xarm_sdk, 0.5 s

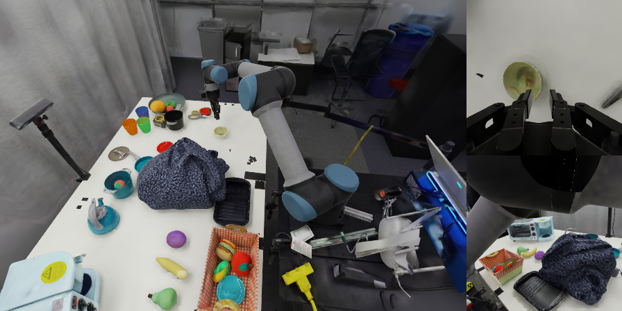R 544 -532 105, -15 26 -95, 47 -83 -30, 24. Camera 316 527 910, 8 -68 -73, -99 -12 0
arm.set_servo_cartesian([544.2, -531.7, 104.6, -162.3, -0.2, 29.8])
arm.set_gripper_position(241)

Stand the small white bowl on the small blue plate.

arm.set_servo_cartesian([538.2, -519.6, 63.5, -162.4, -0.2, 29.9])
